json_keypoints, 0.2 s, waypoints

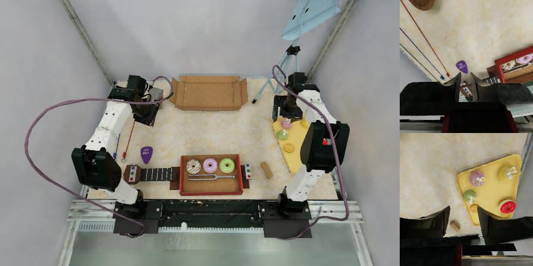R 386 -344 119, 32 -7 -94, -15 -99 3, 71. L 330 256 189, 34 -15 -93, -42 -91 0, 24. Camera -162 0 960, 50 4 -87, 1 -100 -4
{"right": {"points": [347.5, -334.7, 232.6, 392.8, -298.6, 118.1, 378.9, -388.5, 120.4]}, "left": {"points": [289.3, 273.9, 300.1, 320.5, 235.6, 188.5, 338.7, 275.6, 188.6]}}

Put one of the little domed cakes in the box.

{"right": {"points": [379.2, -376.3, 236.4, 428.1, -338.6, 124.0, 414.4, -427.7, 124.4]}, "left": {"points": [289.0, 274.3, 298.9, 320.4, 236.3, 187.3, 338.9, 276.0, 187.6]}}
